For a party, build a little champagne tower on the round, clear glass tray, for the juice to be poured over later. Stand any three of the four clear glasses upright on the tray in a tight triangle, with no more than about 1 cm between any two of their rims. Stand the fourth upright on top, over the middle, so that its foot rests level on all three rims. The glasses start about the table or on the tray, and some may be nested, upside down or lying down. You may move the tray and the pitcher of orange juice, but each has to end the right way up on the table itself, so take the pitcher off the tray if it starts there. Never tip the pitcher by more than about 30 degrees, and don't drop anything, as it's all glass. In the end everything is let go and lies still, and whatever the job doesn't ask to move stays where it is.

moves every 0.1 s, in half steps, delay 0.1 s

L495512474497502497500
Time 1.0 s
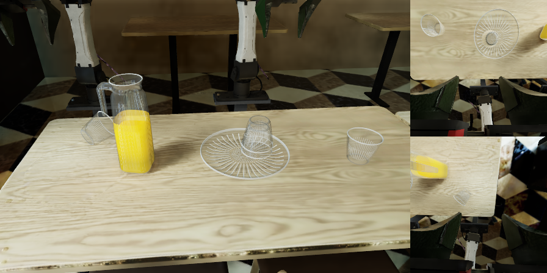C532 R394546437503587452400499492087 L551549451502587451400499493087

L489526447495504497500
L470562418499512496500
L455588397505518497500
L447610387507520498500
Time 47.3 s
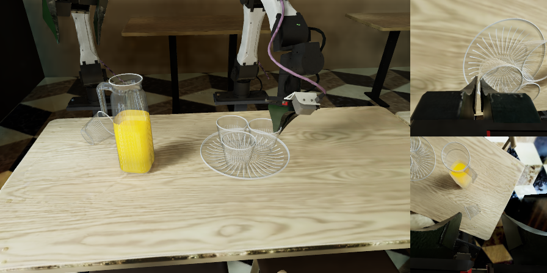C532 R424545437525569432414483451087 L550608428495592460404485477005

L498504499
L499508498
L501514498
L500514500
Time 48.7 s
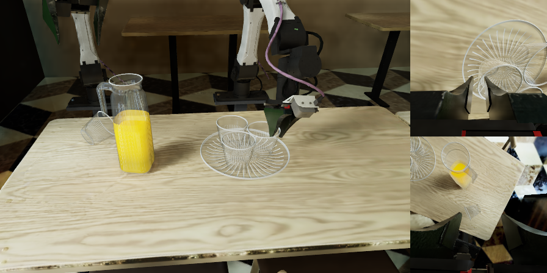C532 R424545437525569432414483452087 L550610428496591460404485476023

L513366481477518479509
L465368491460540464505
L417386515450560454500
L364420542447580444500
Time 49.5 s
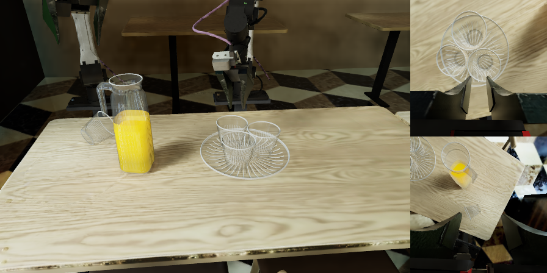C532 R424545437525569432414483452087 L516593441488574434412523542032

L357434509421580448500
L349438516420582452500
L339438521417584453500
L336442526417586455500
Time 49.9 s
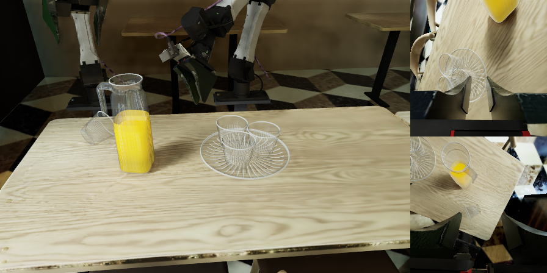C532 R424545437525569432414483452087 L490593449467559426453558567032

L331446529419586456500
L330462533419588454500
L328472539421590454500
L331484542425590457500
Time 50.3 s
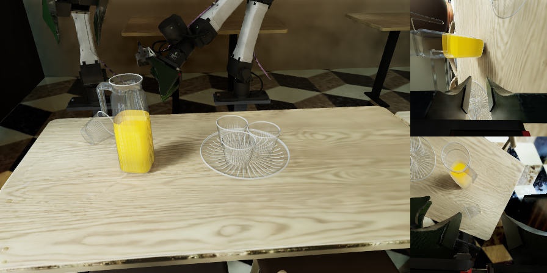C532 R424545437525569432414483452087 L463595458444549433506583555032

L328492547428590458500
L338486542438582469500
L340470534447574482500
L367452502459550499500
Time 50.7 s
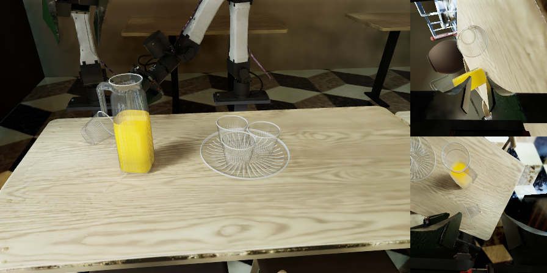C532 R424545437525569432414483452087 L442605465432553448548585523032

L394454478471532507500
L430456475481518509500
L453454483486512513500
L469452485488508513500
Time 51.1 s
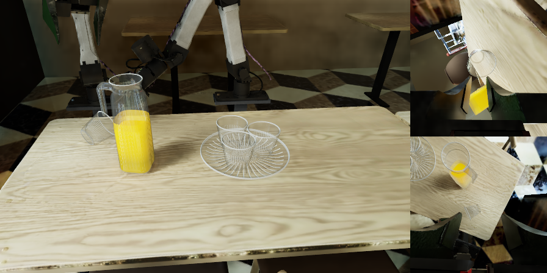C532 R424545437525569432414483452087 L432605465428551453553584511032

L472454488490506514500
L474456487492504514500
L477458486493502512500
L478462488494502513500
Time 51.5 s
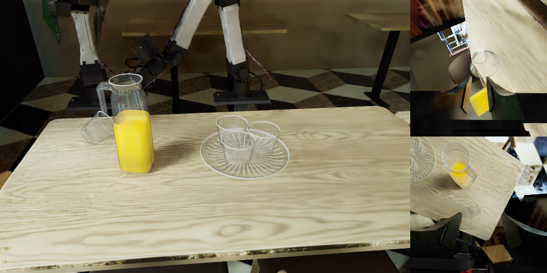C532 R424545437525569432414483452087 L431603464426548454551586507032

L486472492495500509500
L492486498
L498496499
hold
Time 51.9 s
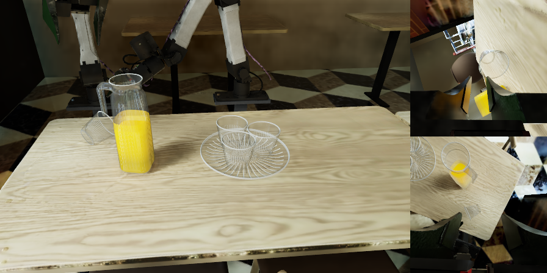C532 R424545437525569432414483452087 L429599463424544453547588505032

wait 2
L483508485500504500500
L469516469500508500500
L458526449500506500500
L457532443
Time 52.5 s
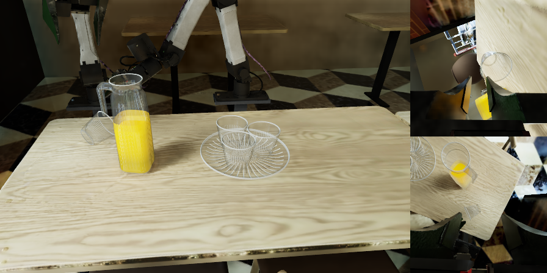C532 R424545437525569432414483452087 L425601458423544454547588505032

L460528450
L464524455
L478514475
L488508491
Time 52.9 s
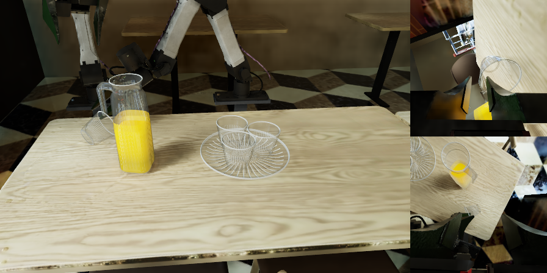C532 R424545437525569432414483452087 L419605449423544454547588505032

L495506503
L497504505
L497504503
L499504504
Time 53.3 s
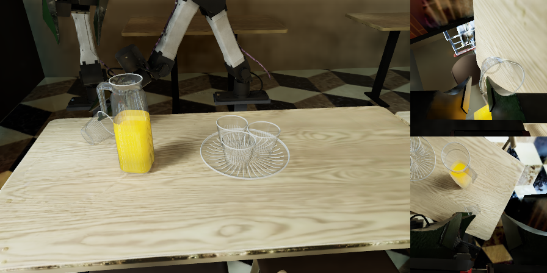C532 R424545437525569432414483452087 L419605449422544454547588504032

L499504502
L499504502
L499504502501498498468
L500504500501498498468
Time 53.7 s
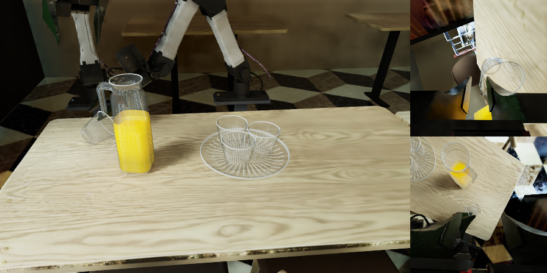C532 R424545437525569432414483452087 L419605449422544455547588504024

L500502500500498500485
L501494498
L501492498
L501492498
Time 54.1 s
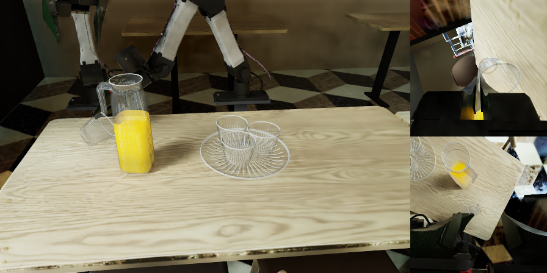C532 R424545437525569432414483452087 L419607450423545455548587504005

L510470492505490503496
L520448489513482506497
L564436501527460514497
L608424514537442522497
L657430532548424531497
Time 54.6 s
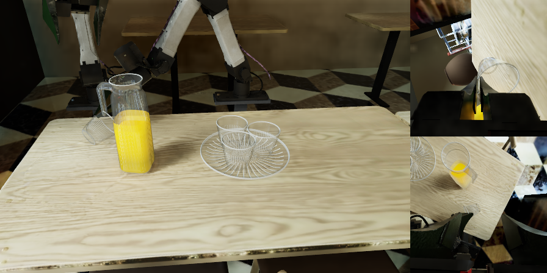C532 R424545437525569432414483452087 L424601449427547450543588520005

L689458551555416533497
L706486551564410534496
L714498545568406533497
L712492530569402535496
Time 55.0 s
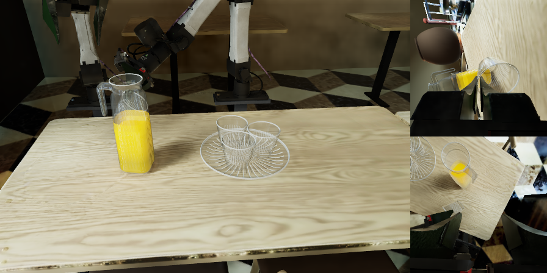C532 R424545437525569432414483452087 L450592457439549438511583555005

L710490521571402536496
L709490502571400536497
L704490495574400534497
L686478487571406538497
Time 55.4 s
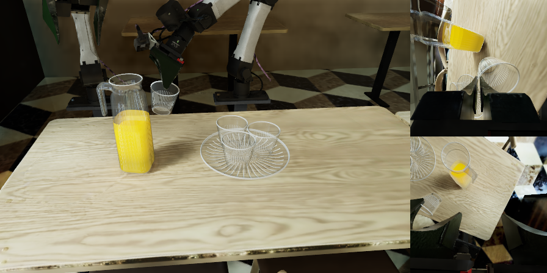C532 R424545437525569432414483452087 L480587456461560430463559571005

L667466487569412543496
L650470488567418543497
L636476493568424541496
L624484485572426542497
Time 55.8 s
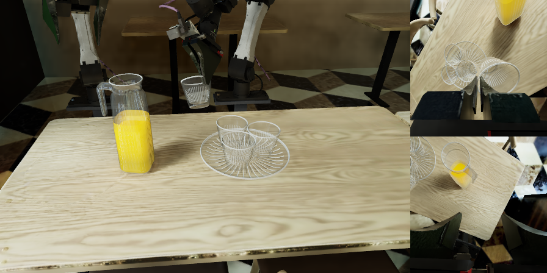C532 R424545437525569432414483452087 L507577445481571432419528552005

L620490476573424544496
L610484451564428546497
L598474435552432545496
L577500438539446539496
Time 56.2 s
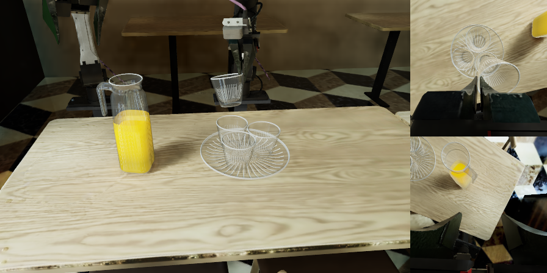C532 R424545437525569432414483452087 L527572432492583445402504520005

L563532451534456534496
L529566499534474528496
L502578530532486521496
L484554543523496516497
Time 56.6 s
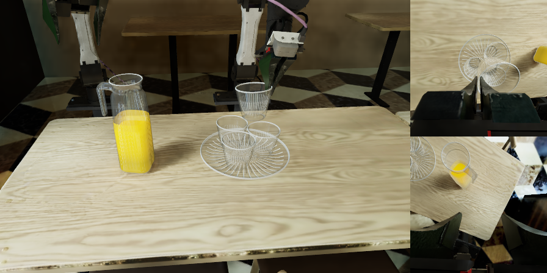C532 R424545437525569432414483452087 L541577420494589454401491495005

L480534538517498513496
L483514526510500511496
L484508523508500510496
L486508523508500510496
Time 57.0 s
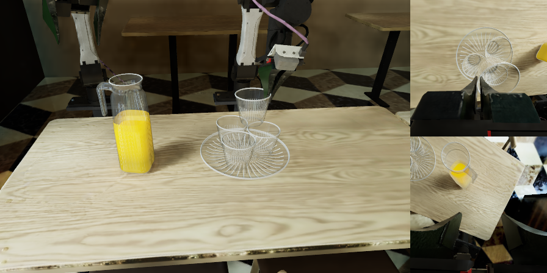C532 R424545437525569432414483452087 L540581422492590458401489494005

L484508523508500510496
L486508523508500508496
L490504520507500506497
L493498517
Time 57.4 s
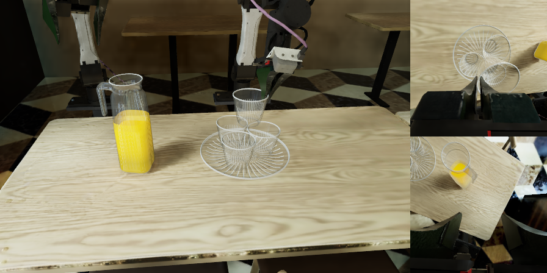C532 R424545437525569432414483452087 L538582423489591459401486494005

L496496515
L498496514
L501496511
L500494506
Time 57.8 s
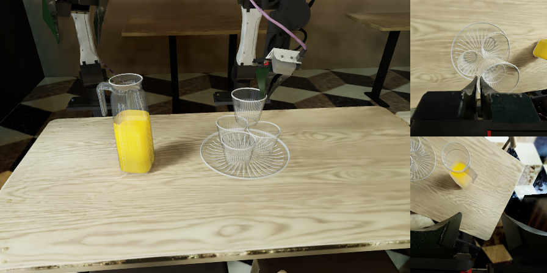C532 R424545437525569432414483452087 L538582424488591461401485494005

L501496504
hold
hold
hold
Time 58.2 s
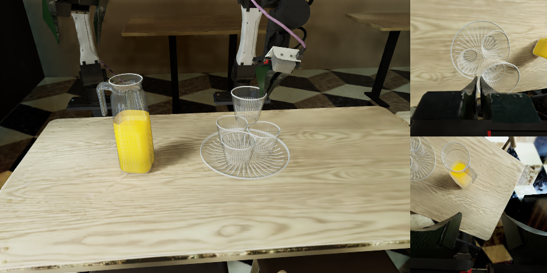C532 R424545437525569432414483452087 L538582425488591461401485494005

hold
L497512495498500499496
L492522490496500499496
L494530492
L495530486494500498497
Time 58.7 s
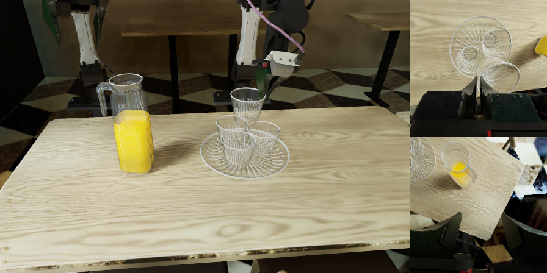C532 R424545437525569432414483452087 L537585427488593464401484493005

L497514481492500498496
L498502475490500497496
L501494473488500497496
L500496477490498497496
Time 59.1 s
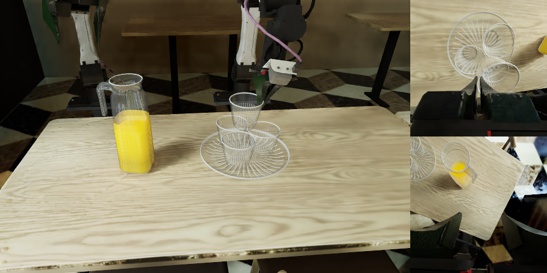C532 R424545437525569432414483452087 L537588428488593465401484493005

L499496479490500497496
L499496479492500498496
L500496484492500498496
L503498488
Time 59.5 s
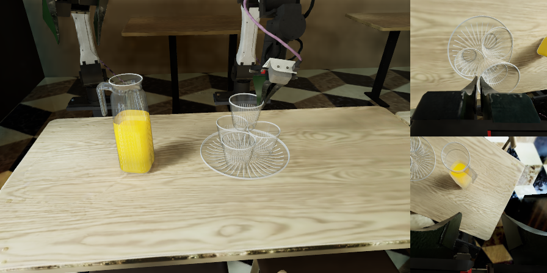C532 R424545437525569432414483452087 L537587426488592462401484494005

L502506492
L503514497
L502514501
L502508501
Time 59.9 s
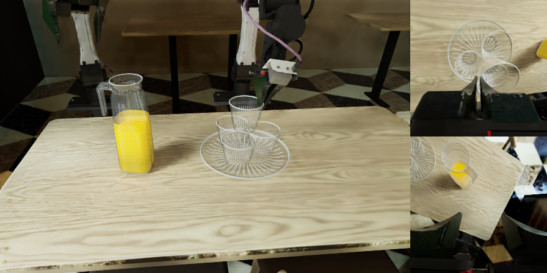C532 R424545437525569432414483452087 L537588425488591461401484494005

L502504501501500498520
L502504501501500498520
L503504503502500499516
L503506505
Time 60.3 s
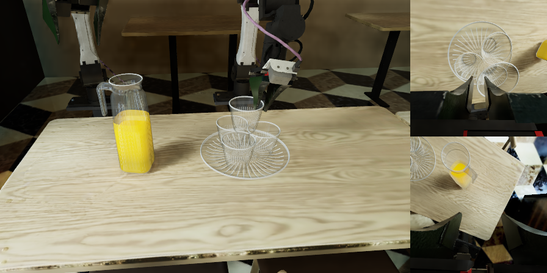C532 R424545437525569432414483452087 L537588424488590459401484494023

L502506507
L502506507
L507482520511500499500
L512458534515500498500
L536422503504496493540
L561398467489492487540
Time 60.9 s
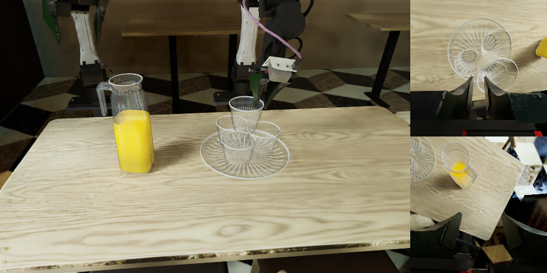C532 R424545437525569432414483452087 L537585426488591461401484494031

L608454452490480483540
L642530455503470480526
L656590465515466481518
L653600454513468481506
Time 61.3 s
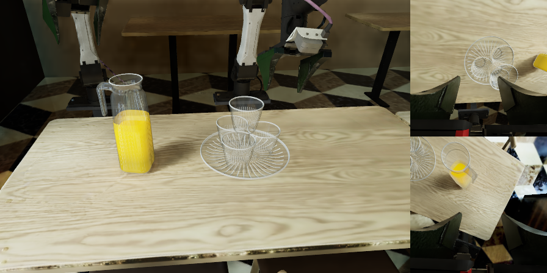C532 R424545437525569432414483452087 L555578419501589455402491480086

L619574457507478483500
L593552463502486486500
L558528470499494489500
L536514472498498493500
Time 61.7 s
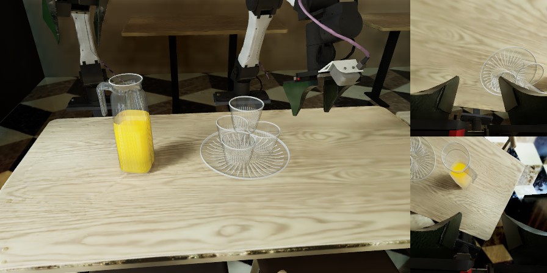C532 R424545437525569432414483452087 L568587416510591460405497469086

L525508478
L522508479
L522510481
L521510483
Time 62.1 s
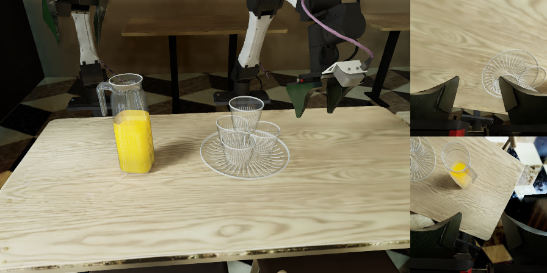C532 R424545437525569432414483452087 L569587415512590459405498469086

L518510488
L512504493
L505498495
L501498496
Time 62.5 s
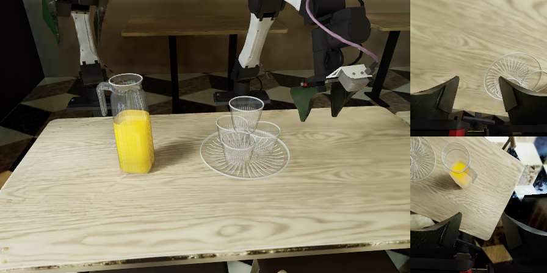C532 R424545437525569432414483452087 L571589413513590459405499469086

hold
hold
hold
hold
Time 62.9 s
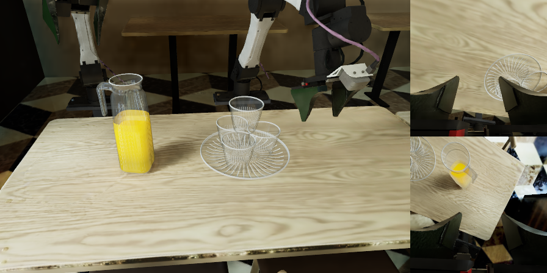C532 R424545437525569432414483452087 L572588413513590459405499469086

hold
hold
hold
hold
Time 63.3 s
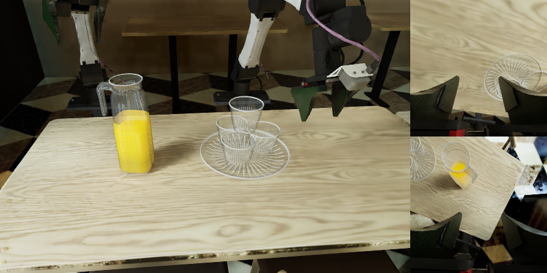C532 R424545437525569432414483452087 L572588413513590459405499469086

hold
hold
hold
hold
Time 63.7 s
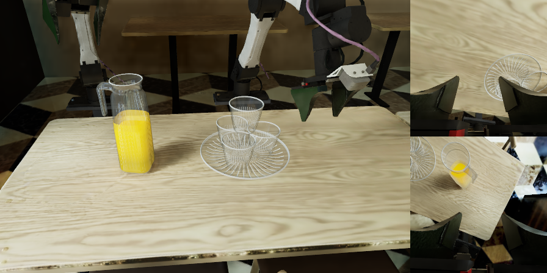C532 R424545437525569432414483452087 L572588413513590459405499469086

done
